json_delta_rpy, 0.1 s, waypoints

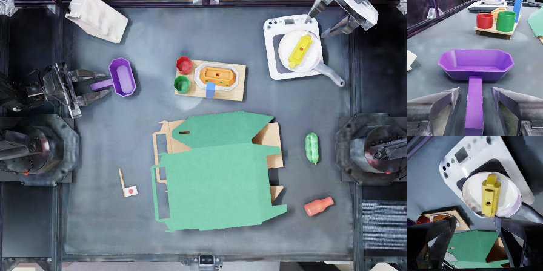R 304 -272 142, -21 44 -87, -52 -81 -29, 50. L 190 297 19, 28 -90 -33, -95 -30 0, 39. Camera 2 4 852, 4 1 -100, 0 -100 -1

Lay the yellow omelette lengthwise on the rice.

{"right": {"position": {"x": 11.6, "y": -11.0, "z": -21.1}, "rotation": {"roll": -5.1, "pitch": 10.9, "yaw": 0.6}}, "left": {"position": {"x": 0.7, "y": 0.1, "z": -0.1}, "rotation": {"roll": 0.2, "pitch": 0.0, "yaw": -0.1}, "grip": 0.65}}
